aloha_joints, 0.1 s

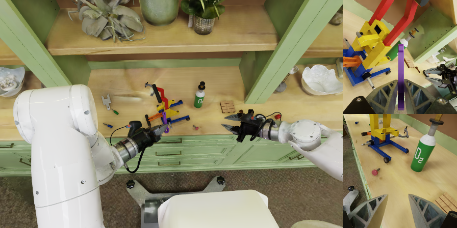R joints -56 -7 26 -101 50 -3 29, 454 -210 71, 50 66 -55, 85 -50 17, 33. L joints -24 -81 102 -118 162 -46 -80, 423 66 120, 61 -74 -27, -43 -60 67, 7. Camera 85 53 809, 50 -2 -87, -5 -100 0
[-0.412, -1.422, 1.778, -2.064, 2.826, -0.811, -1.392, 0.09, -0.970, -0.130, 0.454, -1.768, 0.877, -0.060, 0.510, 0.38]

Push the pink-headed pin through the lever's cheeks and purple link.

[-0.417, -1.409, 1.764, -2.063, 2.840, -0.814, -1.380, 0.00, -0.960, -0.129, 0.455, -1.803, 0.731, -0.091, 0.483, 0.39]
